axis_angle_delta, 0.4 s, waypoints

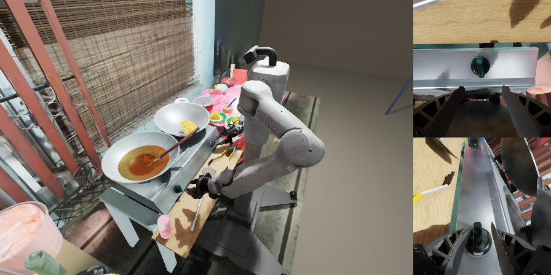R 231 -3 281, 58 76 -30, 56 -10 82, 32. L 201 420 329, 82 -4 -58, 6 100 1, 56. Camera -119 907 1103, 33 -71 -62, -91 -42 0

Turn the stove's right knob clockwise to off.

right position: -1.7 -0.8 0.8; rotation: -0.25 0.96 -0.07 0.3; gripper: 4.5
left position: 0.0 0.0 0.0; gripper: 5.6
